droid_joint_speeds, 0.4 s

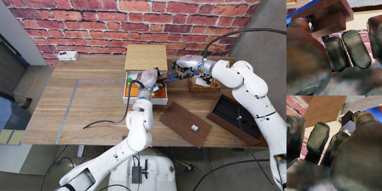R joints -25 -53 -24 -103 -22 10 38, 622 -164 270, 5 47 -88, -92 -33 -23, 17, tips 43 -147 237, 44 -173 238, 32 -140 150, 53 -143 143, 67 -149 120. L joints 37 9 54 -117 72 61 -24, 590 -80 278, 51 -53 -68, 85 40 34, 16, tips -4 153 235, -5 181 234, 4 149 142, 22 154 133, 41 162 118. Camera 148 3 833, 52 0 -85, 1 -100 0

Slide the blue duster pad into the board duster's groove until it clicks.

[-0.02, 0.05, -0.03, -0.11, -0.05, -0.12, 0.02, 0.89, 0.000, 0.000, 0.000, 0.000, 0.000, 0.000, 0.000, 0.000, 0.000, 0.000, 0.000, 0.000, 0.000, 0.000, 0.000, 0.00, 0.00, 0.00, 0.00, 0.00, 0.00, 0.00, 1.00, 0.000, 0.000, 0.000, 0.000, 0.000, 0.000, 0.000, 0.000, 0.000, 0.000, 0.000, 0.000, 0.000, 0.000, 0.000]
